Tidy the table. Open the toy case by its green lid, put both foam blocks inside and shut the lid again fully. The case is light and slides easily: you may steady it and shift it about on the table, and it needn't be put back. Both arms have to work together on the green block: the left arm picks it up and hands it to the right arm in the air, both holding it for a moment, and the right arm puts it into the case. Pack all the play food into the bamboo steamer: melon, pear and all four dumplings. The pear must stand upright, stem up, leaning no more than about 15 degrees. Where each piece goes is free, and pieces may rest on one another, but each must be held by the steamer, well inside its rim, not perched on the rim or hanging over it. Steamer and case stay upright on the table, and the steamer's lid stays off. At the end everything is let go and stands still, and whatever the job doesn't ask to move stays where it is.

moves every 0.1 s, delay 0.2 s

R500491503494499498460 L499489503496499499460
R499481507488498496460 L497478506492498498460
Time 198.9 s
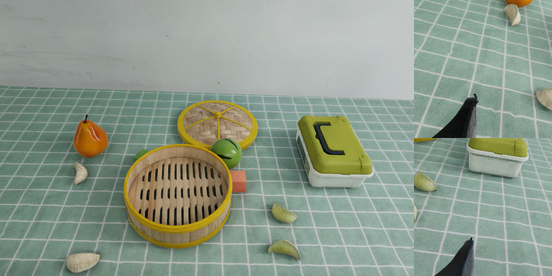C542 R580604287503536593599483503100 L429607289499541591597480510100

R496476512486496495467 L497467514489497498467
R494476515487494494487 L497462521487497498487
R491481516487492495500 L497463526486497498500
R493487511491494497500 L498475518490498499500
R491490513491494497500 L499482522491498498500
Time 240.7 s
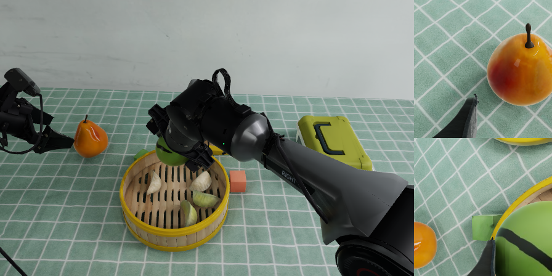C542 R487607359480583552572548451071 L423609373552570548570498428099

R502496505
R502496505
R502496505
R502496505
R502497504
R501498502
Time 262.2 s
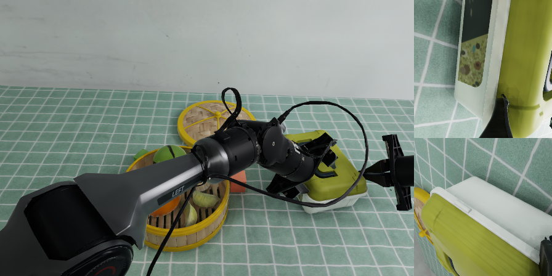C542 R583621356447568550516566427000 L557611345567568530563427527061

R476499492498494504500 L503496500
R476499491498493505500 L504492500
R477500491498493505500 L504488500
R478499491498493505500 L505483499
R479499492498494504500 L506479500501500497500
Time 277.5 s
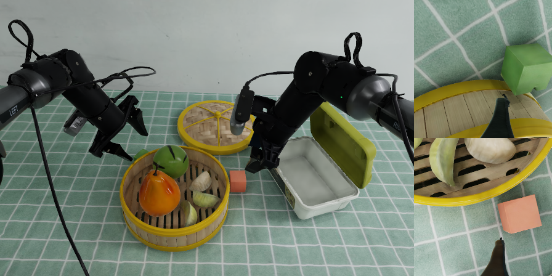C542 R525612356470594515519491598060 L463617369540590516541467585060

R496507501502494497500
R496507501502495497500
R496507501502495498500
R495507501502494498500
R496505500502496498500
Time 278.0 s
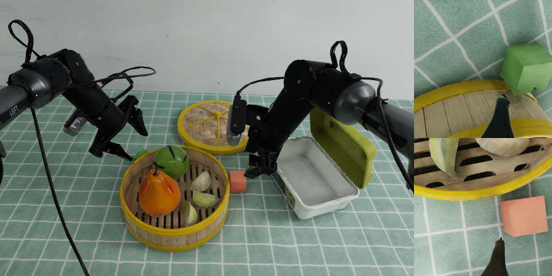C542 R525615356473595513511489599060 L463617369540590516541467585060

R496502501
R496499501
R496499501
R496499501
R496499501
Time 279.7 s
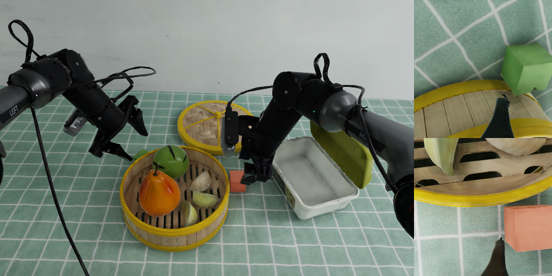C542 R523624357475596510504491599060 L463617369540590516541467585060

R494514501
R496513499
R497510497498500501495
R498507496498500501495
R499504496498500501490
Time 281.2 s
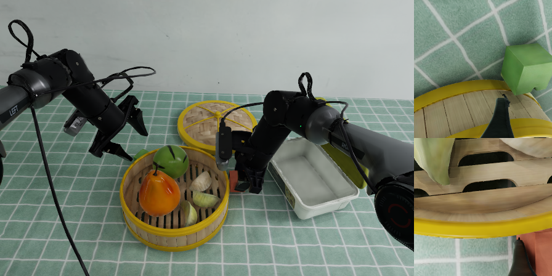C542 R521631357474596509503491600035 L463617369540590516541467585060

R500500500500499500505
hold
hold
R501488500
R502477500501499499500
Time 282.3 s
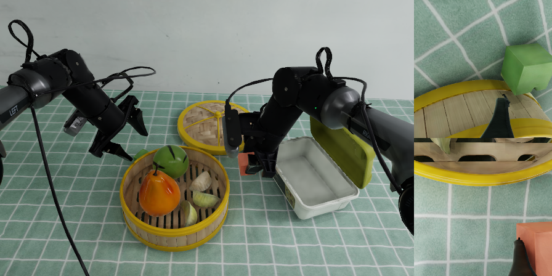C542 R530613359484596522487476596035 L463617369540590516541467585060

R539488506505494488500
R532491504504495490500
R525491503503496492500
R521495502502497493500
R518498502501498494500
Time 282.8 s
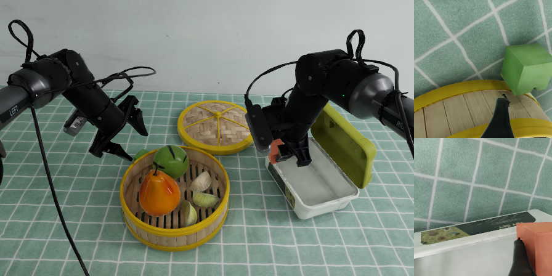C542 R541610361494596526476473593035 L463617369540590516541467585060

R517500502500498495500
R516500502500499495500
R515501502500499495500
R515503502500499495500
R514504502500499495500
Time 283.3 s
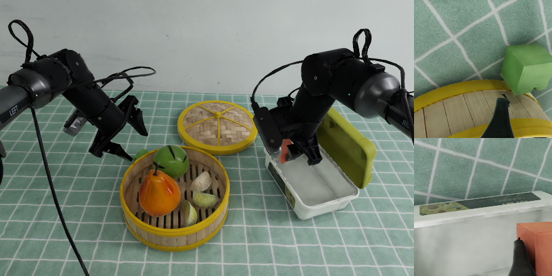C542 R545610362498596527471474592035 L463617369540590516541467585060

R512503501499500496500
R510502501499500497500
R508501500
R507500501
R507499501
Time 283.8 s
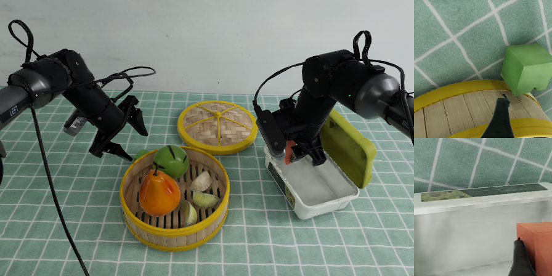C542 R547611362500597526469475592035 L463617369540590516541467585060

R507499501
R505499501
R503499501
hold
hold
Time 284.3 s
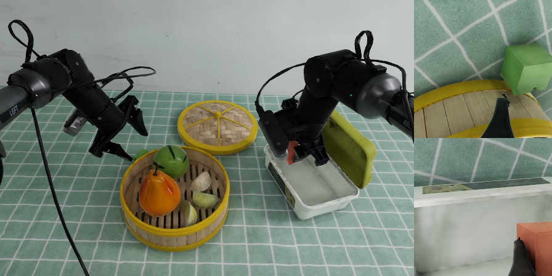C542 R548611362502597526469476592035 L463617369540590516541467585060

hold
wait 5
R502510504499500499500 L503507502
R504521508498501498500 L506515504499499500500
R505530510 L508523505
R506535511 L510528507
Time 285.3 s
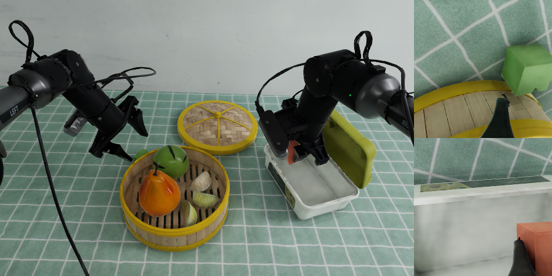C542 R549615363503597524469478593035 L464620369540591514541469586060

R505531511 L509524506
R504527510 L507521504
R502521508 L506516502
R501516506 L505513501
R500510503501499501516 L504509500499500499495
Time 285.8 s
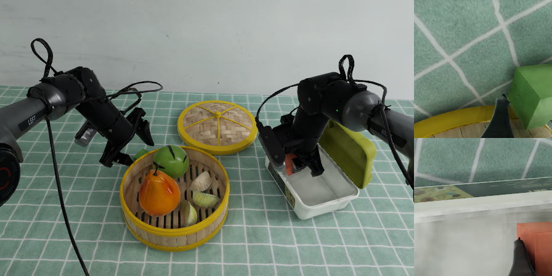C542 R551626366504597523470480593035 L466628371539591515540469586060

R500506502501499501516 L503507500499500499495
R500503501500499500509 L502504500500500500490
R499502500 L502501500500500500490
R499502500 L502500500501500500490
L502500500501500500490
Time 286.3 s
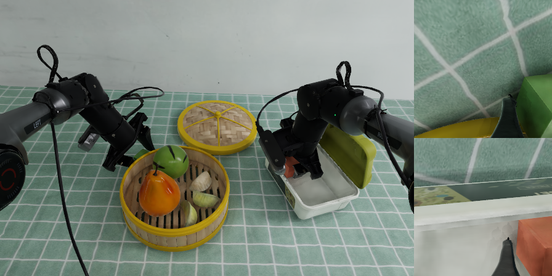C542 R552627366504597523469480593050 L467630371539591514539470587046

L502500501501500500490
L501500500500500500490
L500500499500500500490
L500500500500500500495
L500500500500500500495
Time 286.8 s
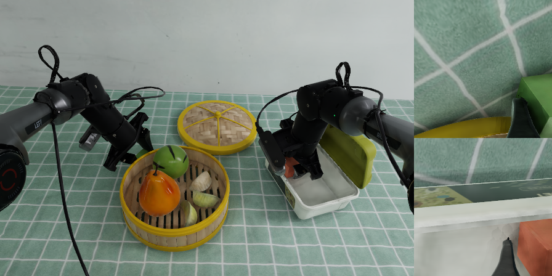C542 R552627366504597523469480593050 L467630371539591515539469587038

L500500500500500500495
L500500499500500500505
hold
hold
L500489500500501499500
L501478499
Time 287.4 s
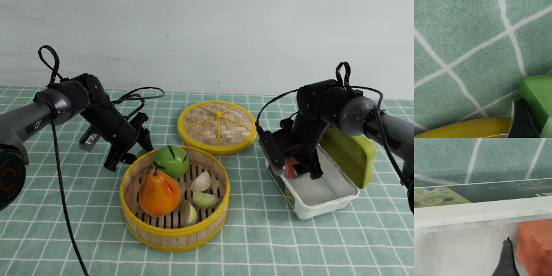C542 R552627367504597523469479593050 L467630371539591515539469587038

L501464498504505497500
L502453496507508496500
L502451496509510495500
L503453492510510495500
L504455487510510494500
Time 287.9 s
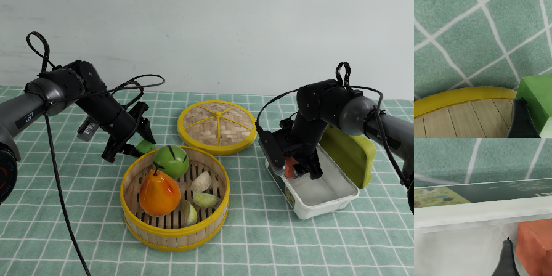C542 R552627367504597523469479593050 L469618371544588518544462581038

L506457484509511494500
R498493497 L508461479509512494500
R497486495501500501500 L508463475508512494500
R496480493 L510465472508512494500
R495466489502500501500 L514464464510514493500
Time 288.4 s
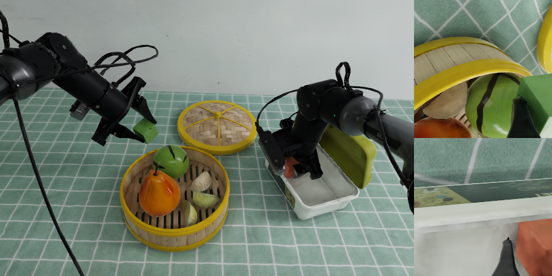C542 R552627366504597523469479593050 L472600365554581523551447568038

R492455485 L518464455512516492500
R489455480501500503500 L519471454512516493500
R488458477500500505500 L519476458511514493500
R488461477500500507500 L517481463511512494500
R485467470498500509512 L518485464511511494500
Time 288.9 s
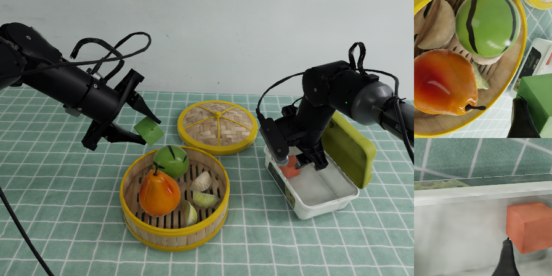C542 R548611362500596527468474591050 L479587346568571520557432547038

R482471465497499510512 L518487464511511494500
R480473462497499511506 L518489464511511494500
R485479471497499508500 L513492475508507495500
R485480471497499508500 L513494475508507495500
R483480467497498509500 L514495471509508495500
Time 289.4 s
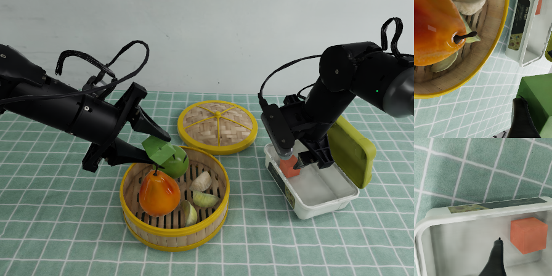C542 R542601351488596526472472592061 L485583331576563518556423530038

R480478461497498511500 L517495465510510495500
R484482470498498508500 L514495474508508496500
R484482470498498508500 L514497474508508495500
R483481466497498509500 L515499471508508495500
R480479461497498511500 L517500465509510494500
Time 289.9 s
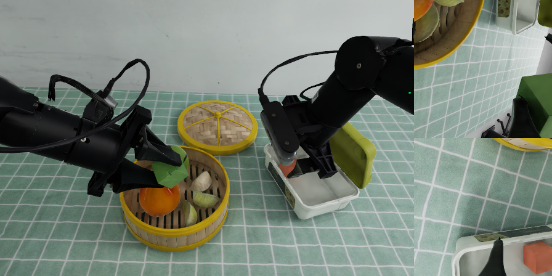C542 R536596341478595523473471592061 L490582319581556515554418516038

R484482470498498509500 L513499474507507495500
R484482470498498509500 L513501475508507495500
R482482467498498510500 L514503473509508495500
R480480462497498511500 L517506467510510495500
R483483471498499509500 L513504476507507496500
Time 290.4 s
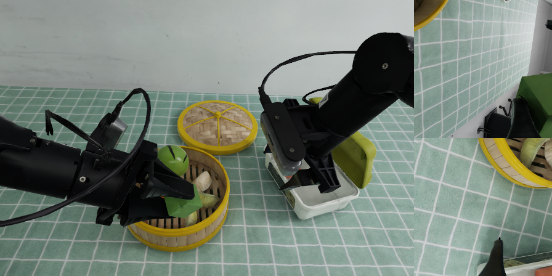C542 R529589328465592519474471592061 L496583306586549511549413502038

R483483471499499509500 L509504482506506496500
R482483467498499510500 L507505487505505496500
R480480463498499512500 L508506486505505496500
R484483472499500510500 L506504490504504497500
R484485473499500509500 L503501495503502498500
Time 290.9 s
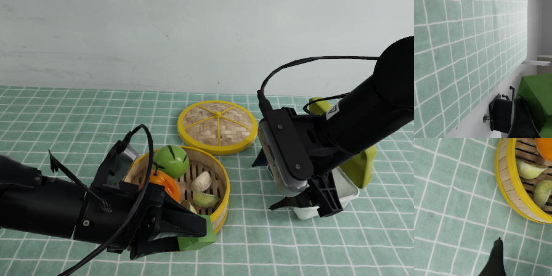C542 R521583314452587516475470592061 L500587296590544506544411490037

R484487472499500509500 L502499499
R484488472498500509500 L501498500
R486488475498500509500 L501498500
R488489480499500507500
R492491487499501505500 L501498500
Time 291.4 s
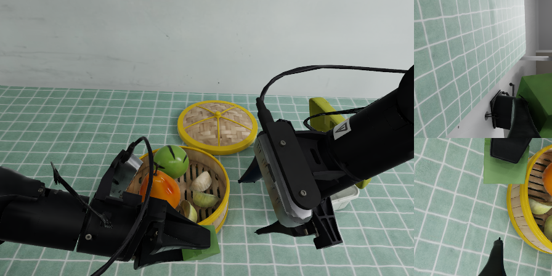C542 R516580304444582514477469592061 L500587296590543506543411488037

R494494489499501505500
R494495490499501505500
R494496489500500504500
R494495489500500504500
R494495490500500504500
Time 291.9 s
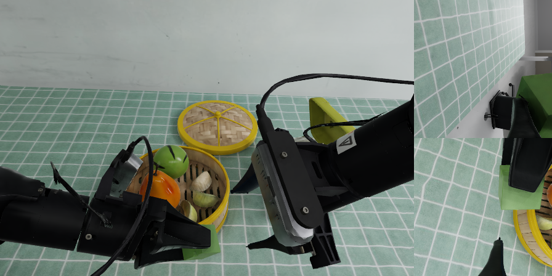C542 R513579300440579513479468592061 L500587296590543506543411487037

R494495490500500504500
R494495491499500504500
R496495493499501503500
R497495496
R498495497
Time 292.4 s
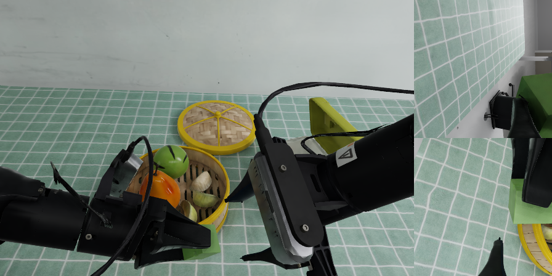C542 R512579297438578513479468592061 L500587296590543506543411487037

R499495498
R499496498
R499496498
R499496498
R499497498
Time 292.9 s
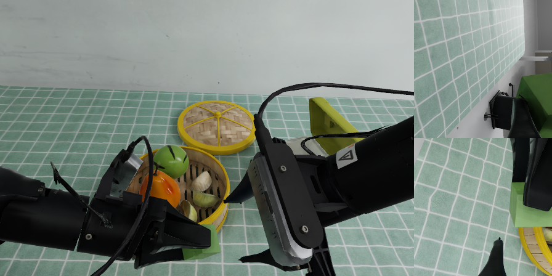C542 R511578297438577513480468593061 L500587296590543506543411487037

hold
hold
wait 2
R492506501502499502500
R484512501504499503500
R486511501504500502500
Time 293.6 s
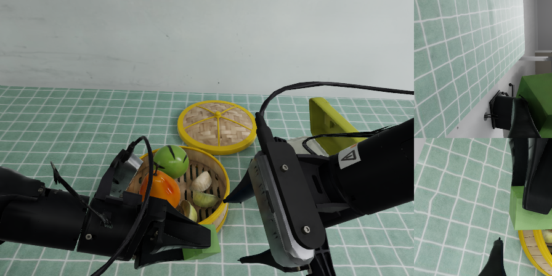C542 R511578296437576513481468593061 L500587296590543506543411487037

R487513503503500501500
R487515504
R488517504501499499500
R489515503
R491513503
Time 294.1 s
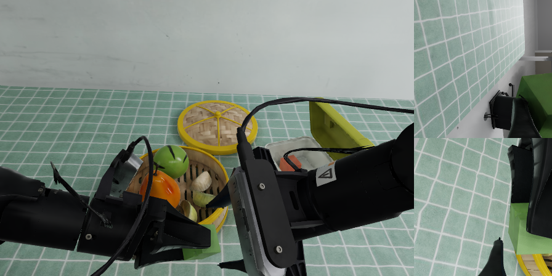C542 R504582297434574517482463591061 L500587296590543506543411487037

R493512503
R493512503
R493512503
R493512502
R495510502
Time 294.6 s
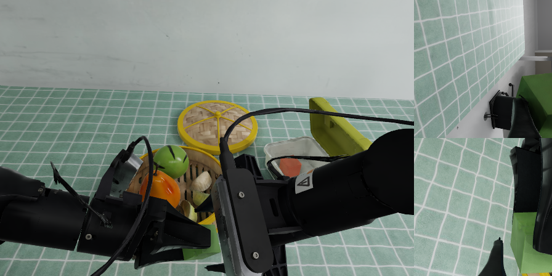C542 R501585297434574517482463591061 L500587296590543506543411487037

R497508502500500499495
R499507501500499499495
R499506501500499499490
R500506501500499499490
R500506501500500499490
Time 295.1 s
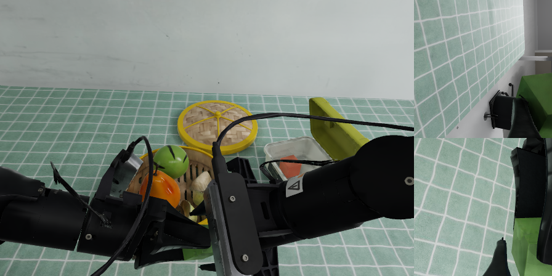C542 R501586298434573517482463591051 L500587296590542506543411487037

R500505501500500499490
R500503501500500499490
R500501501500500499490
R500500500500500500490
R500500500501499500490
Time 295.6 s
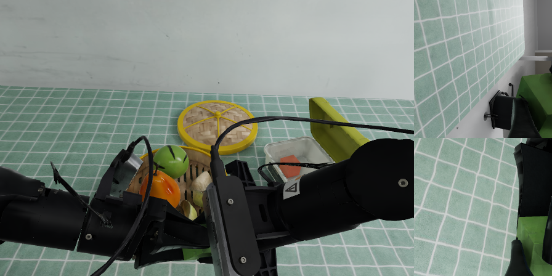C542 R501588298435574517481463591034 L500587296590542506543411487037

R500499501501500500490
R500499501501500500495
R500499501500500500495
R500499501500500500495
R500499501500500500505
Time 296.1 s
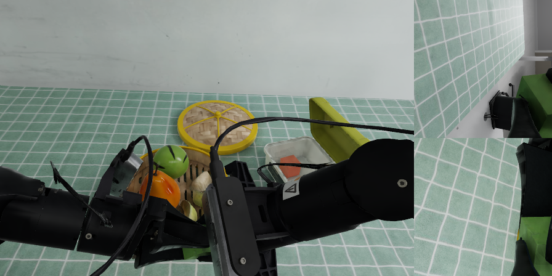C542 R501588298435574516481463591033 L500587296590542506543411487037

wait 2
L500500499500500500518
L500500499500500500517
L500500500500500500509
L499501500
hold
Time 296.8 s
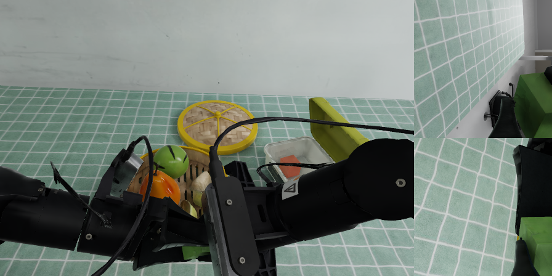C542 R500588298435574516481463591033 L501587296590542506543411487054

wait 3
R511504501 L489497499
R521508503500500499500 L480493499
R530508512500501495500 L472490499499497501500
R534505518499501491500 L468491499499496502500
R533502521499502490500 L469492500499495502500
R532503526500501488500 L470495503499492502500
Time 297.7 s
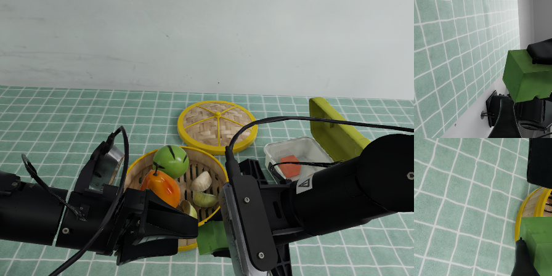C542 R509589302439578517479464591033 L492581297591541510542410488054

R531508529499502487500 L471497506499489503500
R531510532499502486500 L470499509499487503500
R522508521499502490500 L479502506499490502500
R522509521499502490500 L478504507499490502526
R524511525499502489500 L475506509499489502526
